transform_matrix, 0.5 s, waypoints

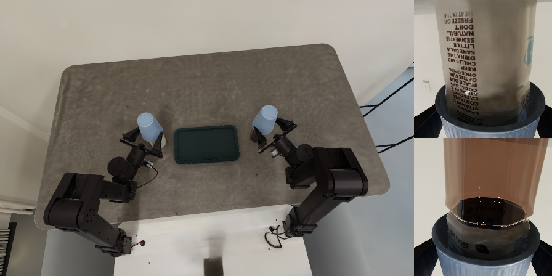R 369 -246 131, 87 50 3, -49 87 -6, 77. L 384 175 130, 88 -48 -1, 48 88 2, 77. Camera 28 -10 867, 38 -2 -92, -10 -100 -1
right matrix: 0.054 -0.494 0.868 0.369 -0.038 0.868 0.496 -0.246 -0.998 -0.059 0.028 0.131; gripper: 0.077
left matrix: 0.004 0.475 0.880 0.384 0.021 0.880 -0.475 0.175 -1.000 0.020 -0.007 0.130; gripper: 0.077

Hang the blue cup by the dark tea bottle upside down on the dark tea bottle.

right matrix: 0.051 -0.489 0.871 0.369 -0.037 0.870 0.491 -0.247 -0.998 -0.057 0.026 0.130; gripper: 0.088
left matrix: 0.006 0.476 0.880 0.384 0.020 0.879 -0.476 0.175 -1.000 0.020 -0.004 0.130; gripper: 0.088
